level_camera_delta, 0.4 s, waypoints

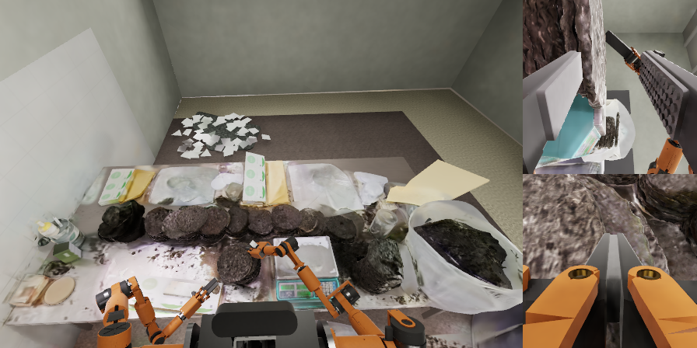R -107 1232 585, -51 76 40, 62 0 78, 0. L -271 1235 407, 66 0 75, 0 -100 0, 41. Camera 1447, -2 73 69, 100 3 0

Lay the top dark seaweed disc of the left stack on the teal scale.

R495498492500500499500 L500500500500500499502
